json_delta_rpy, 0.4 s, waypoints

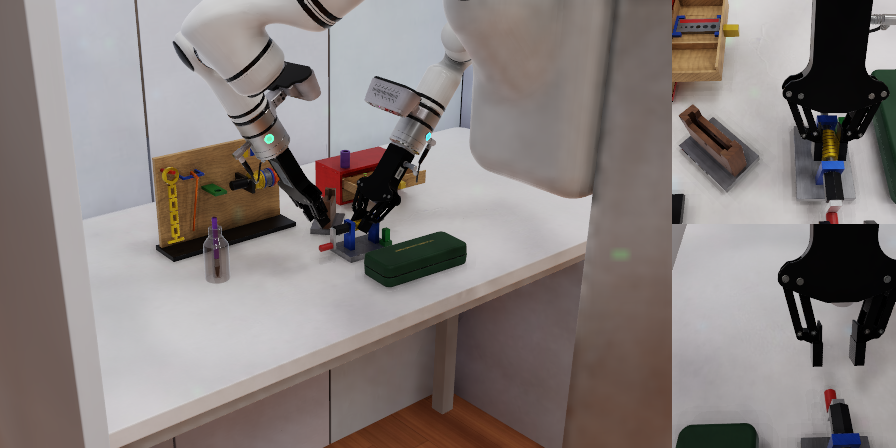R 334 35 50, 5 59 -81, 100 -7 0, 16. L 340 121 83, -4 -50 -87, -100 7 0, 26. Camera -631 852 578, 72 -57 -39, -62 -78 0

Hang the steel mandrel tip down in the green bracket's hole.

{"right": {"grip": 0.18}, "left": {"position": {"x": -2.2, "y": -32.9, "z": -18.7}, "rotation": {"roll": 0.0, "pitch": -0.1, "yaw": 0.0}}}
